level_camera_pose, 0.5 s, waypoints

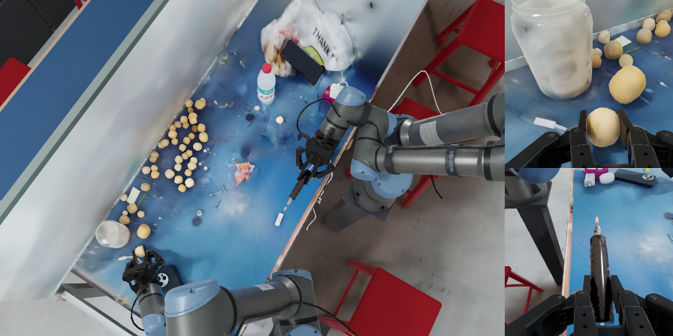R 145 1261 307, -41 65 -64, -84 0 54, 24. L -404 1383 83, -38 57 73, 89 0 46, 34. Camera 1413, -2 96 26, 100 2 0
R536815327459565436416500554024 L399846271462557573589500546034

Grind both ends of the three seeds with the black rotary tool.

R536815327460565436416500554000 L399847271462557572589500546000
